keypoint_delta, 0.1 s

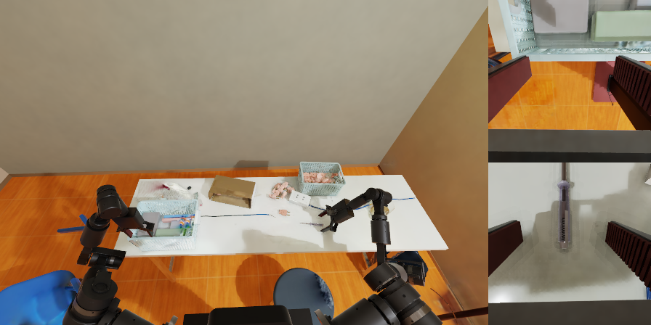R 441 1178 585, -41 91 4, 10 0 100, 86. L -469 989 432, -1 100 1, 100 1 3, 86. Camera 1198, 0 75 67, 100 0 0

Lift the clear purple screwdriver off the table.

R500500500504500539496500461 L502499501500500500500500500
